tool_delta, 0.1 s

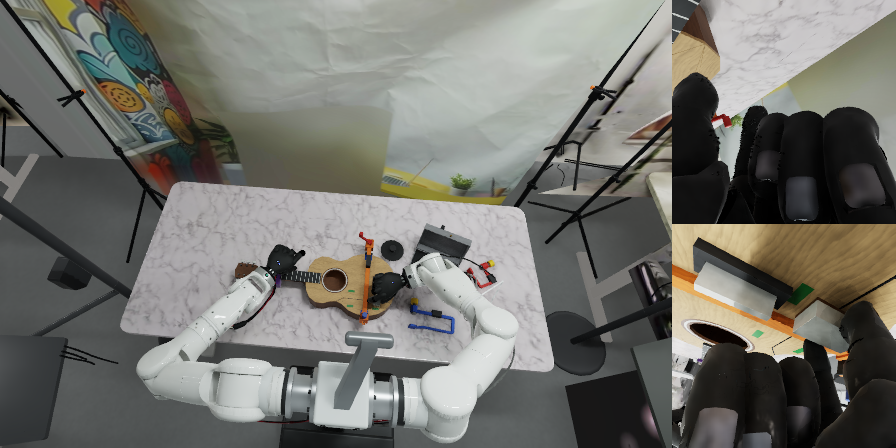R 155 1321 440, -21 85 -48, 98 17 -13, 24, tips 19 -136 208, 31 -153 191, 12 -122 113, 25 -126 115, 25 -115 98. L -146 1254 564, 43 88 18, 31 -34 89, 34, tips -18 146 192, -6 179 196, -9 130 109, -4 126 98, 9 126 85. Camera 1416, 0 87 50, 100 0 0

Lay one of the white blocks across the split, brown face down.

R502501505500500500476t500500500i500500500 L500500500500500500503t500500500i500499500r500500500
